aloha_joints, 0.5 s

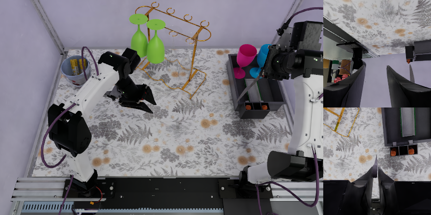R joints -8 83 108 -74 -9 5, 316 -322 337, 67 6 -74, -11 -98 -17, 6. L joints -26 103 99 -83 26 -96, 264 63 196, -14 -39 -91, 94 -34 0, 35. Camera -173 11 945, 50 1 -86, 1 -100 -1
[-0.448, 1.805, 1.730, -1.456, 0.448, -1.673, 0.39, -0.147, 1.444, 1.878, -1.288, -0.158, 0.084, 0.07]

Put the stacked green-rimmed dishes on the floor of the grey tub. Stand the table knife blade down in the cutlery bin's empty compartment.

[-0.448, 1.805, 1.730, -1.456, 0.448, -1.673, 0.38, -0.293, 1.552, 1.964, -1.331, -0.209, -0.204, 0.00]
